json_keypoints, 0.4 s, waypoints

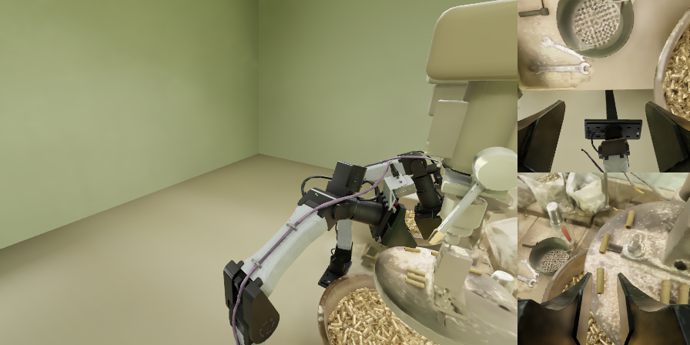R 223 33 461, 90 39 -20, 39 -92 -6, 26. L 271 362 320, 48 -1 -88, 1 -100 2, 87. Camera 215 -546 799, -55 75 -36, 80 59 0
{"right": {"points": [115.5, -14.4, 484.6, 214.2, 54.2, 462.4, 232.1, 11.9, 459.5]}, "left": {"points": [214.1, 363.0, 425.6, 272.2, 308.7, 321.1, 270.7, 415.7, 319.4]}}

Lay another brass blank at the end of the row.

{"right": {"points": [121.9, -1.8, 480.9, 217.6, 69.5, 454.2, 237.5, 27.1, 453.5]}, "left": {"points": [213.9, 363.0, 425.8, 272.1, 308.7, 321.2, 270.6, 415.7, 319.5]}}
